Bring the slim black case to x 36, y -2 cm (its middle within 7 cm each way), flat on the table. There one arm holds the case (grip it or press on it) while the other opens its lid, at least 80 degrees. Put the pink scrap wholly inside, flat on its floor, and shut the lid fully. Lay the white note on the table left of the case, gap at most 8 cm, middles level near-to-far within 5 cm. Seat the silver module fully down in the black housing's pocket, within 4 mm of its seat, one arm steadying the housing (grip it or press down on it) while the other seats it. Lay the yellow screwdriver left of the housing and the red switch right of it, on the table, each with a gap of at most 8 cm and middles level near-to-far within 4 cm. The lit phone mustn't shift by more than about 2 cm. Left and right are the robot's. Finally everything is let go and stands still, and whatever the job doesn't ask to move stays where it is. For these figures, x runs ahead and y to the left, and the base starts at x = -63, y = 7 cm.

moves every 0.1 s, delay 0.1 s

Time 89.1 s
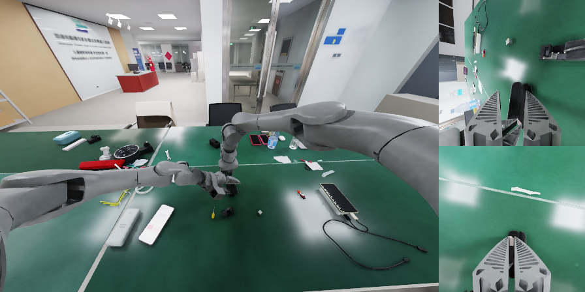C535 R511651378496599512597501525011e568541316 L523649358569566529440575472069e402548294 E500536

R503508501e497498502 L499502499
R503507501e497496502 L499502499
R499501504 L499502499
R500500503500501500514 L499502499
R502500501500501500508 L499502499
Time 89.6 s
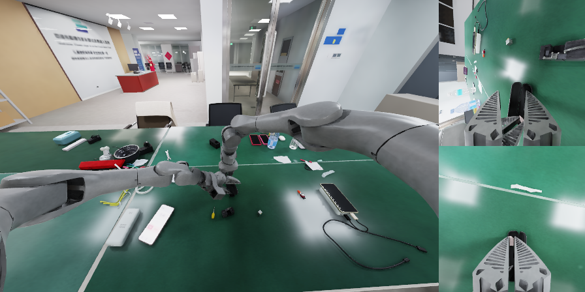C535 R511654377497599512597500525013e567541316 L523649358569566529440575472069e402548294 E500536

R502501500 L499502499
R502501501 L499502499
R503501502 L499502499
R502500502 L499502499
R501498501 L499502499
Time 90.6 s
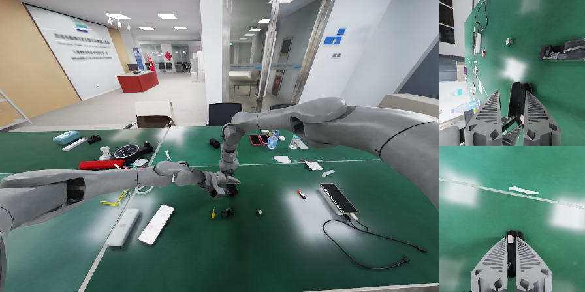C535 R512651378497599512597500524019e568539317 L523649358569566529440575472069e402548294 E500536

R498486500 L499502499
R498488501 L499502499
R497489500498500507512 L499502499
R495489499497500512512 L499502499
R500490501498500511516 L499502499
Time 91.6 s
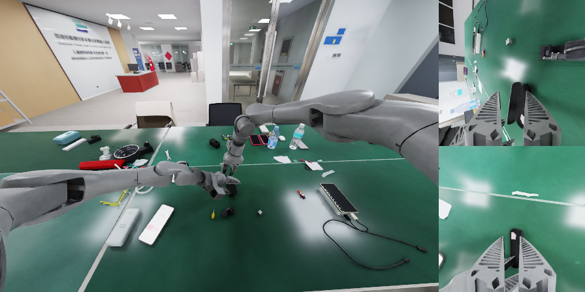C535 R512642377481598507596517523039e578535316 L523649358569566529440575472069e402548294 E500536

R497500500 L499502499
R497500501 L499502499
L499502499
L499502499
L499502499
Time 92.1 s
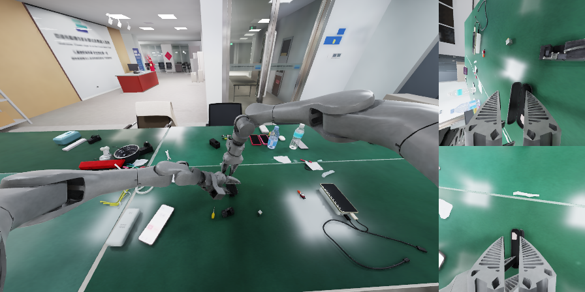C535 R511642377481598507596517523039e578535316 L523649358569566529440575472069e402548294 E500536

L499502499
L499502499
L499502499
L499502499
R505501501 L499502499
R509502502 L499502499
R513502503 L499502499
R515502503 L499502499
R512502503 L499502499
R509506502 L499502499
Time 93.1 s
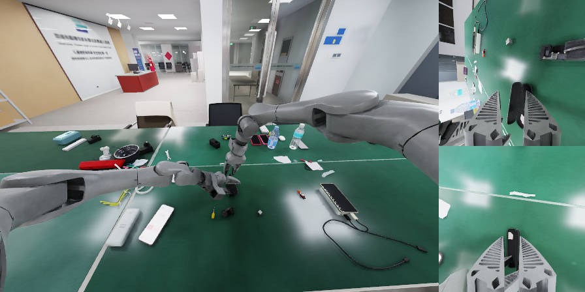C535 R515642378480598507595518524039e580535316 L523649358569566529440575472069e402548294 E500536

R508510502 L499502499
R508513501 L499502499
R507513500 L499502499
R504514498 L499502499
R503514498 L499502499
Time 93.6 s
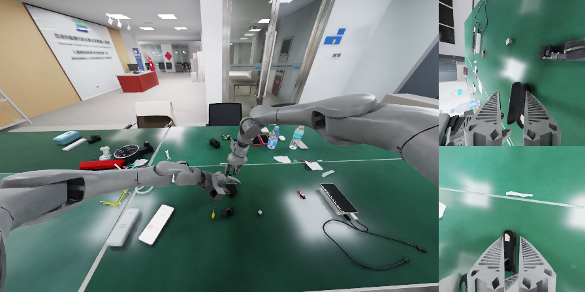C535 R517646379480598507595518524039e580537316 L523649358569566529440575472069e402548294 E500536

R501512499 L499502499
R500509499 L499502499
R498505498 L499502499
R497502498 L499502499
R494500497 L499502499
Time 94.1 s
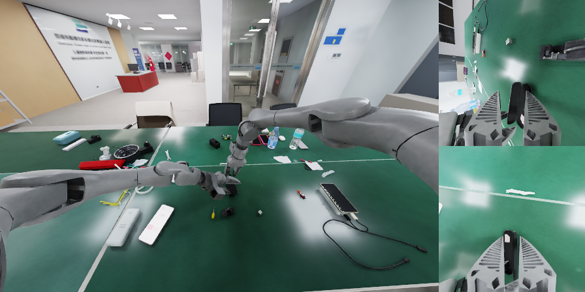C535 R516648379480598507595518524039e579539316 L523649358569566529440575472069e402548294 E500536

R491498497 L499502499
R490497497 L499502499
R488497498 L499502499
R488499498 L499502499
R488500499 L499502499
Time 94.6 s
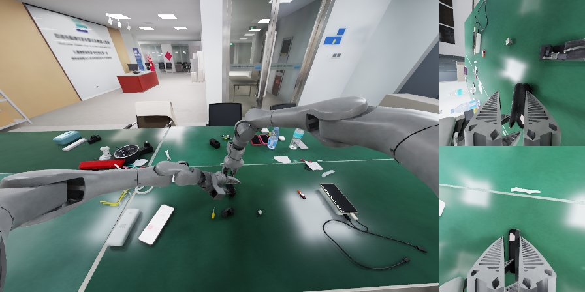C535 R512648377481598507596517524039e577538316 L523649358569566529440575472069e402548294 E500536

R492500499 L499499497
R496500500 L499495494499498501500
L497492495
L497489498
L493488501
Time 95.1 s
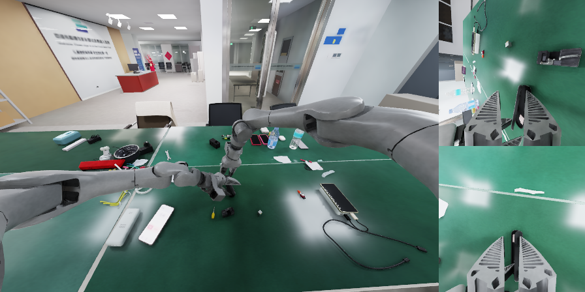C535 R509648377481598507596517524040e576538316 L522648356567568529439573470070e401548293 E500536

L490488501
L494492500
R497502500 L494491500499500502500
R495503499 L492489499498500504500
R494504498 L491486501498500505500
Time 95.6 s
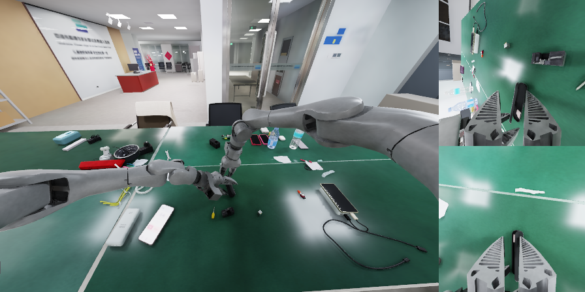C536 R509648377480598507596517524040e575539316 L517646354565570528437571468070e398544291 E500536

R495505498 L490487502498500506500
R495504499 L492487503499500504500
R496504499 L492490501500503503495
R496505499 L490493497501506502495
R497505499 L492494497501506501500
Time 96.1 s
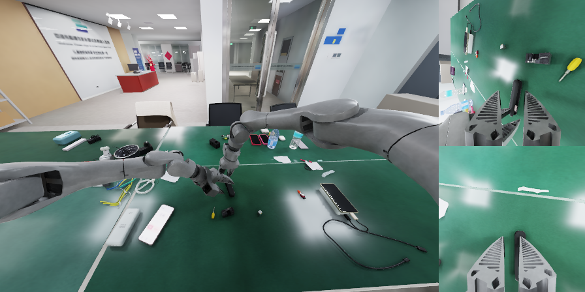C536 R507649376480598507596517524040e574540316 L512643353559577525431564467067e397540291 E500536

R498504500 L491496497502507502492
R499504500 L489497496503508502495
R499504500 L490498496503507501500
R500503500 L490498496502508500492
R500503501 L490498494502509501492
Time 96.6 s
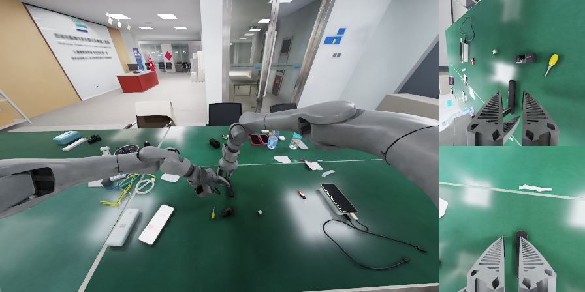C536 R505651376480598507596518523040e573541316 L507642350559578520425563479058e395537290 E500536

R500503501 L491498496503508501494
R501503500 L492497495503508501492
R501504500 L490498494502508501495
R501504500 L494497497501505500500
R501504500 L499497501
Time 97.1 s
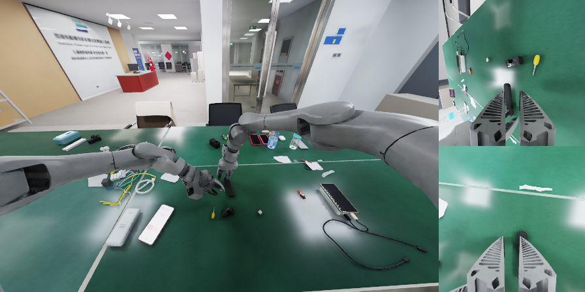C536 R505651376480598507596518523040e573541316 L501643347560579514421561493041e394534289 E500536

R501504500 L501497502
R502504500 L502497501
R502502500 L502497500
R502500500 L502497500
R502495500 L502498500
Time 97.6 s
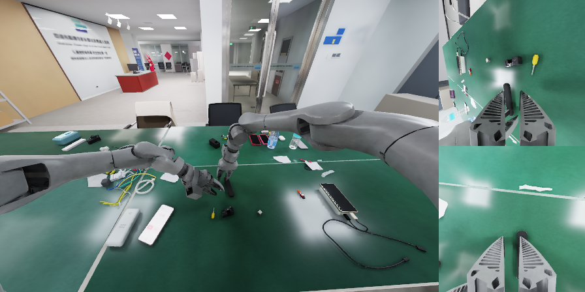C535 R505651376480598507596518523040e573541316 L501642347560579514421561493042e394534289 E500536

R502489500 L501499501
R501490501
R501489501500496500500
R501487500500492500500
R500490502501494500500
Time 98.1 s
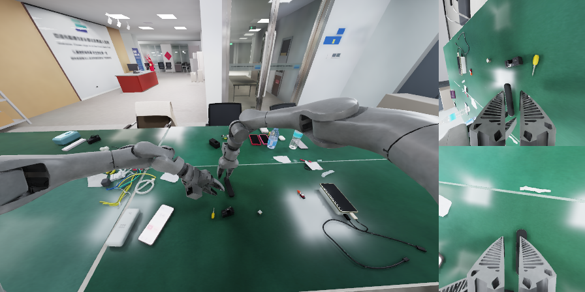C536 R505647375480598506595518527040e573539316 L501642347560579513421561494042e394534289 E500536

R500491502501491500500
R500489501500485500500
R500487501500483500496
R500487500500484500500
R500491500500490500500
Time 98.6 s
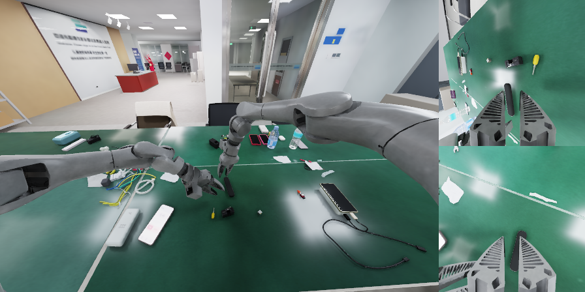C536 R505642375478598502586518547037e567536317 L501642347560579513421561494042e394534289 E500536

R500492501500491499500
R502492501500489499500
R503493500500489499500e491485502
R503493501500490499500e493485502
R501490506502491499500
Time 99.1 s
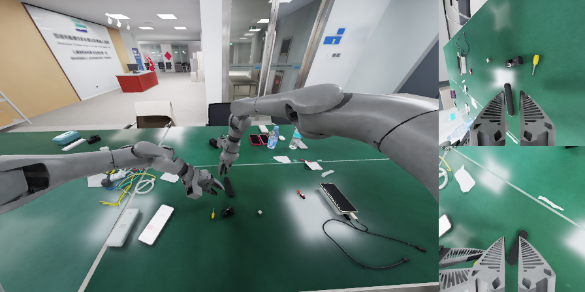C536 R505639374478598497576519562036e562532318 L501642347560579514421561494042e394534289 E500536

R501492504501492499500
R503495502500492499500
R502497503501495499500
R503497503501495499495e500491501
R504497501500494499495
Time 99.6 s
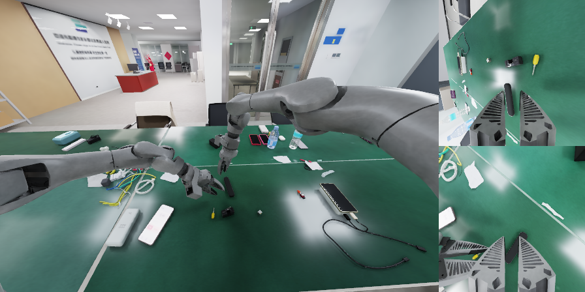C536 R505636375479598495567518572034e559528318 L501642347560579513421561494042e394534289 E500536

R500494502501495500500
R503496504501495500500
R505497503500495499500
R504498503501496499500
R503498502501497499500
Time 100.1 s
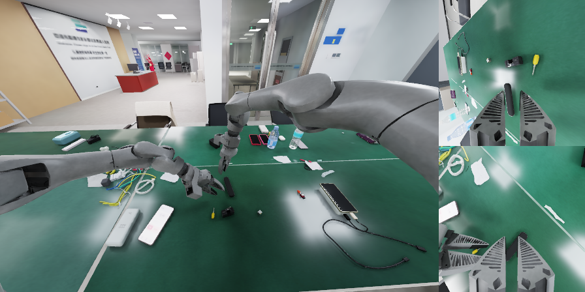C536 R504634375479597493561519577031e558526318 L501642347560579513421561494042e394534289 E500536

R505498502500497499500
R505498502500496499500
R504498503501496499500
R504498502501496499500
R504498501500496499500
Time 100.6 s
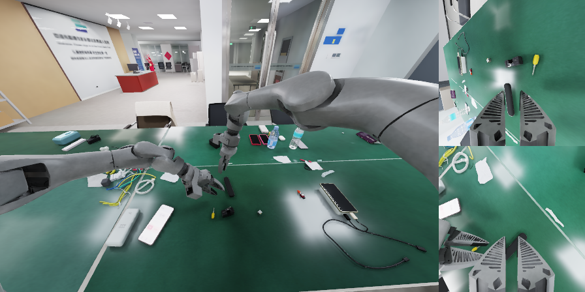C536 R504632375479598492556518581031e558525318 L501642347560579513421561494042e394534289 E500536

R505498502500496499500
R504498503501496499500
R505498503501497499500
R505499501
R506500502
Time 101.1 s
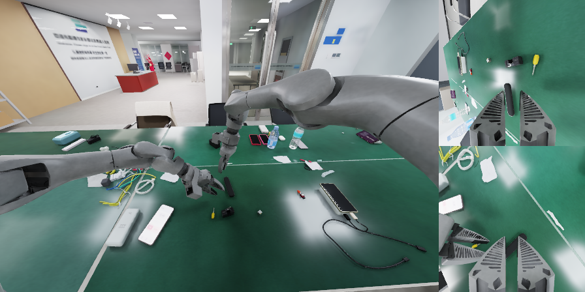C536 R504631375480598491551518584031e557524318 L501642347560579513421561494042e394534289 E500536

R505501502
R505501502
R505501502
R504500502
R503500501
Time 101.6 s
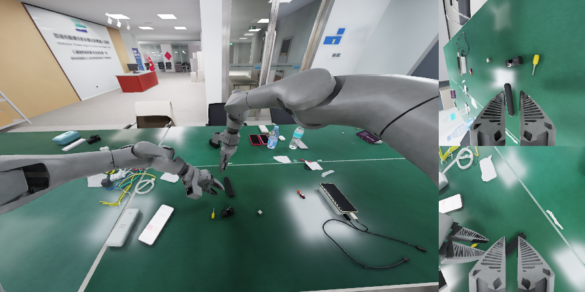C536 R505631375480598491551518584031e558523318 L501642347560579513421561494042e394534289 E500536

R501501501
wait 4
R501501501500499500500e499502501
R505502504501497500500e503501501
R509503508502493500500e508500501
R513504510503489501500e514498502
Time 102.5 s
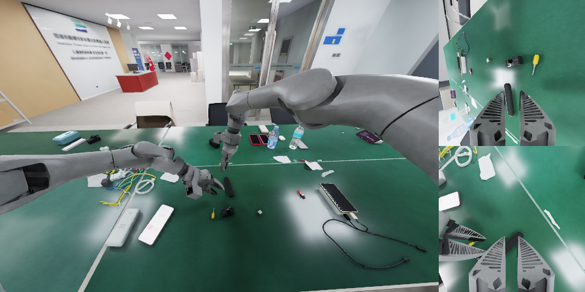C536 R506631376481598492549516585031e558523318 L501642347560579513421561494042e394534289 E500536

R518505511505486501500e521496502
R520503510505483501500e526495501
R517501507505480502500e528495500
R515501500504477503500e531494499
R513500492503474504500e534493497
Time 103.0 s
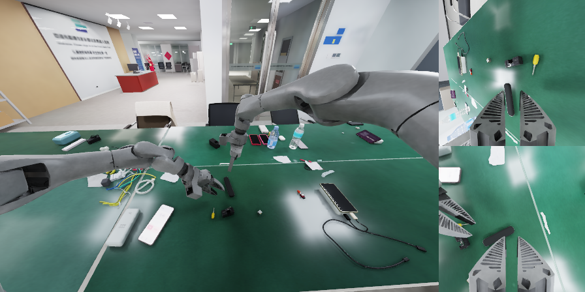C536 R517634381483598495519508598031e570522318 L501642347560579513421561494042e394534289 E500536

R513499485503471504500e536494495
R512497476502469505500e538494492
R511496467501467505500e539495490
R512494460501466505500e538495488
R513493454500465505500e537496486
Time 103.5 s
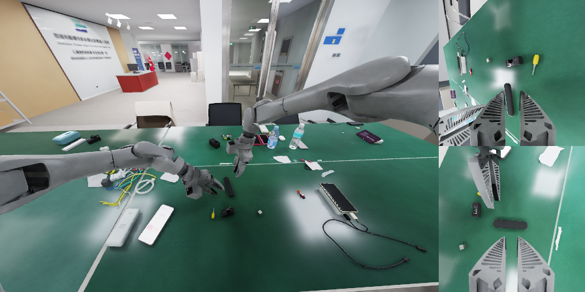C536 R525635369482598488463504593031e588520315 L501642347560579513421561494042e394534289 E500536

R516492451500465504500e535497485
R519491450500466504500e534498483
R521491450500467503500e531498482
R523491454501468502500e528499482
R523491460502471502500e525500483
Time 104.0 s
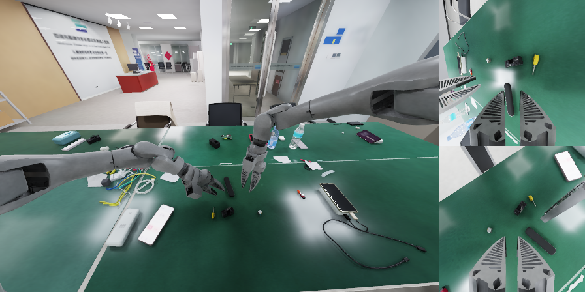C536 R536633342488597478415502553031e604519307 L501642347560579513421561494042e394534289 E500536

R523492467502475501500e522500484
R521493473502478501500e517501486
R517494480502482500500e513501489
R513495488501487500500e509501492
R506496495501492500500e505500496
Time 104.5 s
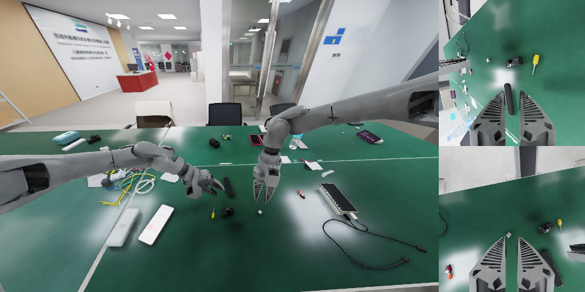C536 R548631327497597477401501515031e613519300 L501642347560579513421561494042e394534289 E500536

R501497500501497500500e502500498
R499497502
R499498503
R498498503
R498498503
R498498503
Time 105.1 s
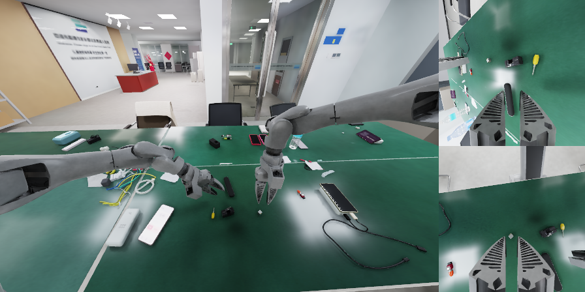C536 R550630325498597477401501511031e614519299 L501642347560579513421561494042e394534289 E500536

hold
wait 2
L502499500499499499500e500501500
L508495499498497496500e498505497
L516492497495493492500e496510493
L520490494491489489500e495514489
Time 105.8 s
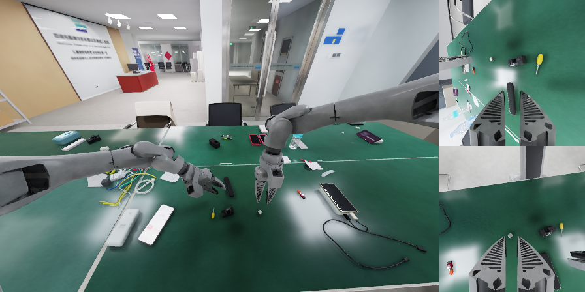C536 R549630326498598478401501511031e614519299 L502640347562577514423563492042e394535289 E500536

L521488494489485487500e493517485
L518488495487482485500e492518481
L513490495484480484500e491519478
L505492497481478485500e491519475
L498497496479477486500e490518472
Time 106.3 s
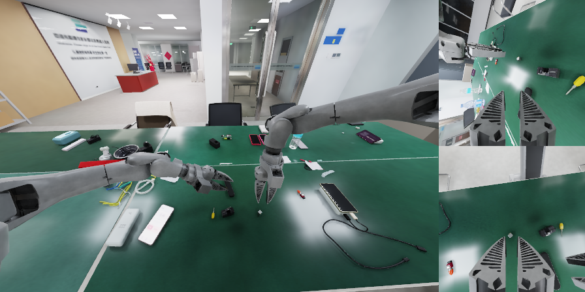C536 R549630326498598478401500511031e614519299 L514628348577560522452577457042e390543279 E500536

L490506493477477487500e490515469
L483513490476477488500e490512468
L479519485475477490500e491508468
L477526478473479492500e491504469
L476530471473481494500e492500471
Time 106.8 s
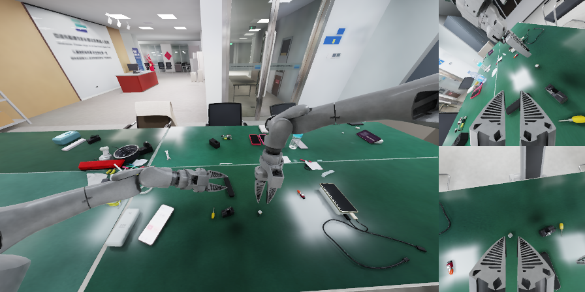C536 R549630326498598478401501511031e614519299 L508626348579552533496558419042e385548264 E500536

L477532466473483496500e493497473
L480534459474486498500e494495476
L484532455476488499500e495493480
L488528454478490499500e496492483
L490525456480493499500e497493487
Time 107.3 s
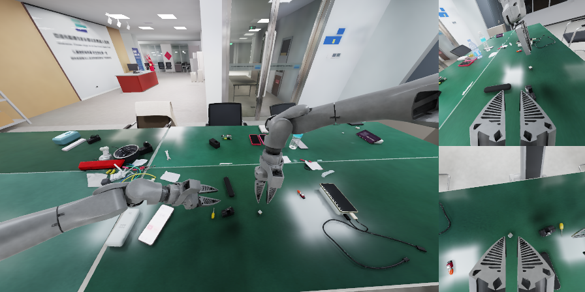C536 R549630326498598478401501511031e614519299 L498636334574559532525520405042e382546253 E500536

L493521461483495500500e498494490
L496515469488497500500e499495493
L498510479492498500500e499497496
L499507489496499501500e500499499
L500503495
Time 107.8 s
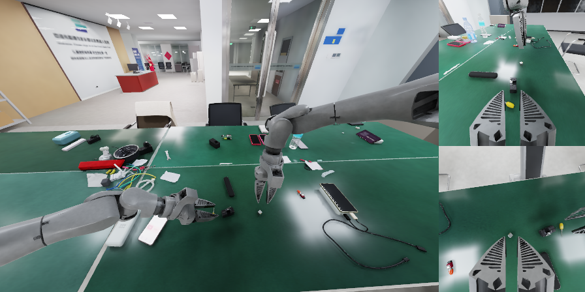C536 R549630326498598478401501511031e614519299 L496642321573564524532500405042e381543248 E500536

L500501497
L499502498
L500502498
L500502498
L500501498
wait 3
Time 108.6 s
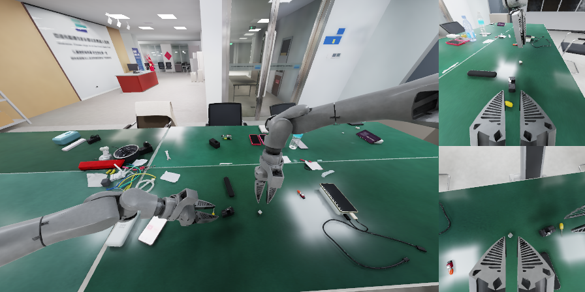C536 R549630326498598478401501511031e614519299 L496642321572565524532499405042e381543248 E500536

hold
R501504500500494500500 L503505501
R501508500500488500500 L506509502
R500512498499485501500 L507510506
R499513497499484501500e485495513 L507510507e506530491
R499510497499489500500e487491511 L506506507e505526490
R502509500500487499500 L507508502499498499500
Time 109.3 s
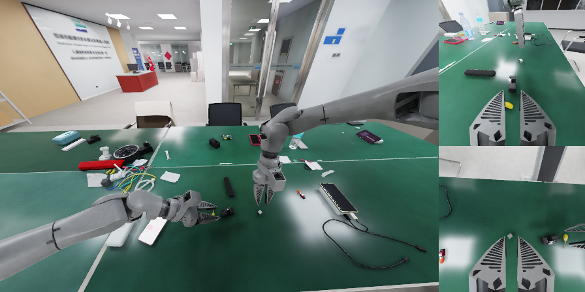C536 R549634326502598478401500488031e610520303 L499647321572565524531500405042e383552247 E500536

R503513500500483500500 L507510503
R500515497499481500500 L507510505
R500515496499481500500 L508507507
R499515496499481500500 L507505506
R500515495498482500500 L506504506
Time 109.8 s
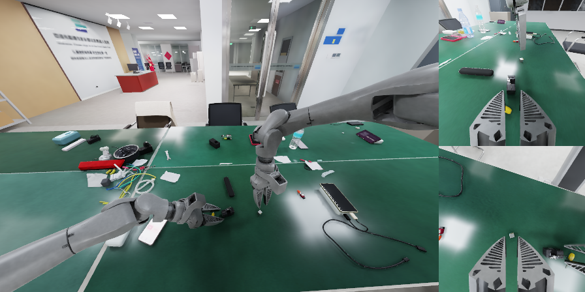C536 R550639327509598481408501461031e604521307 L502651322572565524533499406042e385559246 E500536

R500516495498486500500 L504504505
R501517494498490500500 L503503504
R500511495499495500500 L501502503
R500510495 L500501502
R500513496 L500502501
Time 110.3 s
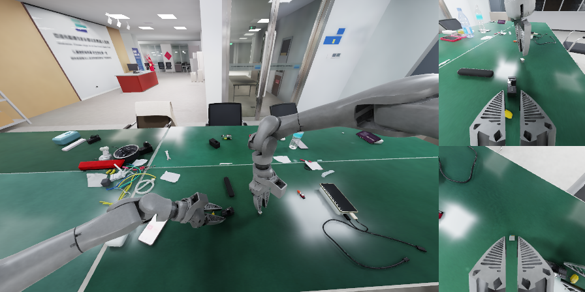C536 R551645326514598483419501441031e600527309 L504653323572565524533499406042e387562247 E500536

R500515495 L500502501
R500514495e499503501 L500501502
R500512496e499501501 L499501502
R503510497
R502508497
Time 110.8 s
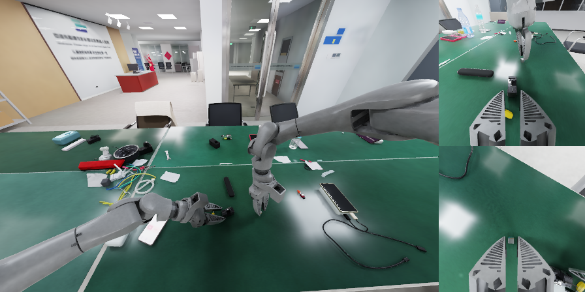C536 R551651325513598483420501441031e600529309 L504653323572565524533499406042e387563247 E500536

R503508496
R503507496
R503506497
R502504497499501500495 L501500500500500499495
R502504497499501500495 L501500500500500499495
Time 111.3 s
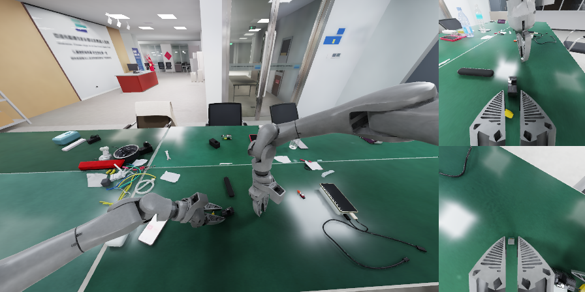C536 R551652325513598484420501440029e599530309 L504653324572565524533499406041e387563247 E500536

R502503497499501500492 L501500499500500500492
R502503497499501500492 L500500500500500500492
R502503498499501500492 L500501500500500500492
R501502499499500500492 L499501500500500500492
R501501499500500500493 L500501500500500500492
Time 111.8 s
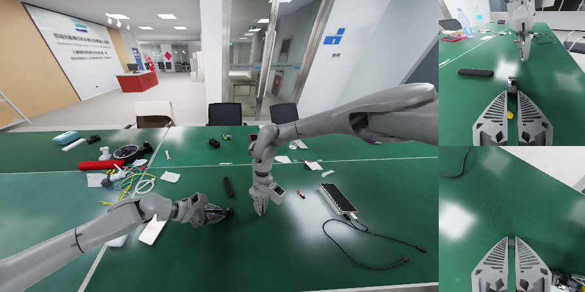C536 R551653324513598483419500441015e600531309 L505653324572565524533499406026e387563247 E500536

R501501499500500500494 L500500500500500500492
R501501499500500500495 L500500500500500500495
R501500500500500500495 L500500501500500500495
R501499500500499500506 L500501501500500500506
R501497499
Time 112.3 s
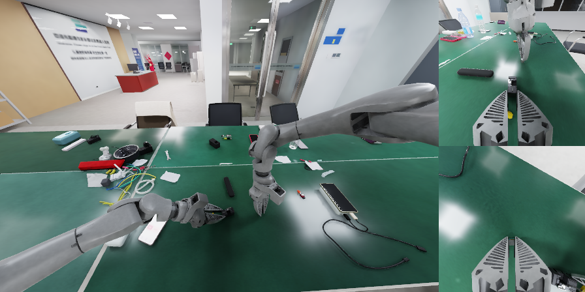C536 R551653324513598483419500442014e600531309 L505653323572565524533499406025e387563247 E500536

R501493500
R501489500e498488503
R500490500e498489503
R497490502
R497491500
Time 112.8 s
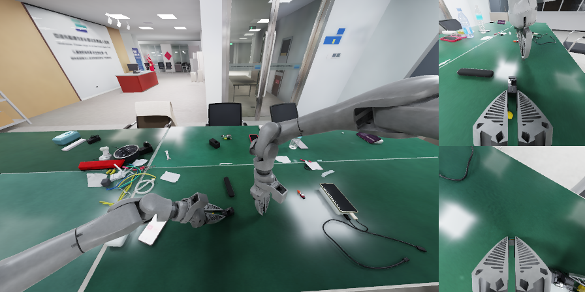C536 R552650324513598483419501441014e600527309 L505653324572565524533499406025e387563247 E500536

R498491500
R500491500
R500494500
R500494500
R500494499
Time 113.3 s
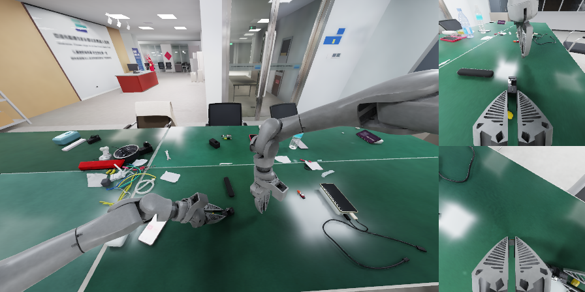C536 R552647324513598483419500441015e601525309 L505653324572565524533499406025e387563247 E500536

R500494499
R500494499
R500495499e497492502
R500495499e497492502
R498494502
